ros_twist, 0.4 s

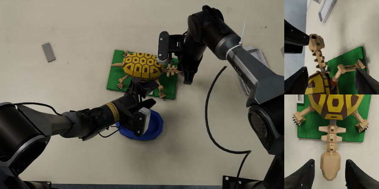R 357 -117 114, 2 9 -100, 99 -12 1, 41. L 275 -27 93, 51 -77 -39, -48 12 -87, 59. Camera 7 -7 865, 33 1 -94, 0 -100 -1

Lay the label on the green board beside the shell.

right_twist: {linear: {x: 0.002, y: -0.001, z: -0.001}, angular: {x: 0.00, y: 0.00, z: 0.00}}
right_gripper: {position: 0.041}
left_twist: {linear: {x: 0.000, y: 0.000, z: 0.000}, angular: {x: 0.00, y: 0.00, z: 0.00}}
left_gripper: {position: 0.060}
